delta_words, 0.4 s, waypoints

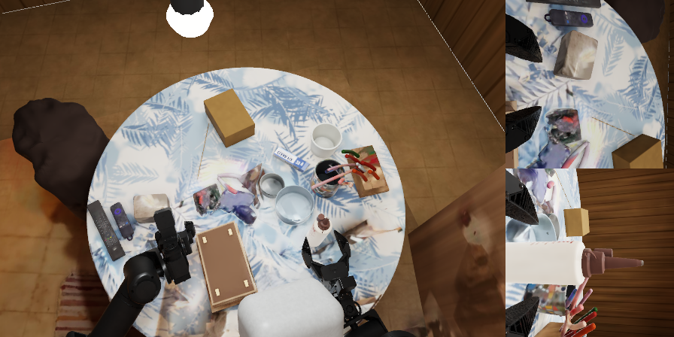R 223 1222 344, -22 6 97, 97 0 22, 92. L -237 1170 346, -20 76 62, 95 0 31, 59. Camera 1348, 0 91 42, 100 0 0

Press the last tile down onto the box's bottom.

R right 14 up 14 near 62 tipaway 0 close 1 L right 0 tipaway 0 open 1
